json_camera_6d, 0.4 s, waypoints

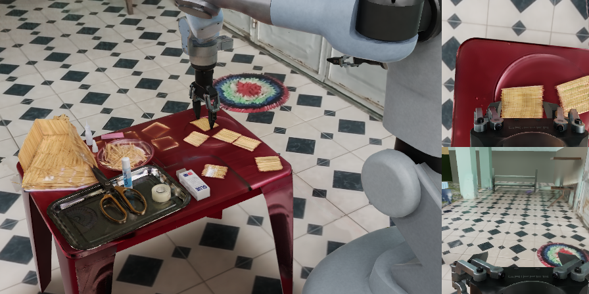R 360 -283 1658, -60 -17 78, 78 -36 52, 103. L -46 -72 1544, 0 84 55, 61 43 -67, 64. Camera 793, 0 -84 -55
{"right": {"position": [0.360, -0.283, 1.658], "rotation": [-0.195, -0.918, -0.347, 0.777, -0.360, 0.516], "gripper": 0.103}, "left": {"position": [-0.046, -0.072, 1.544], "rotation": [0.794, -0.331, 0.510, 0.608, 0.433, -0.666], "gripper": 0.064}}

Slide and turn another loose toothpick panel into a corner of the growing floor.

{"right": {"position": [0.360, -0.283, 1.658], "rotation": [-0.195, -0.918, -0.347, 0.777, -0.360, 0.516], "gripper": 0.103}, "left": {"position": [-0.045, -0.065, 1.532], "rotation": [0.655, -0.416, 0.631, 0.756, 0.353, -0.552], "gripper": 0.061}}
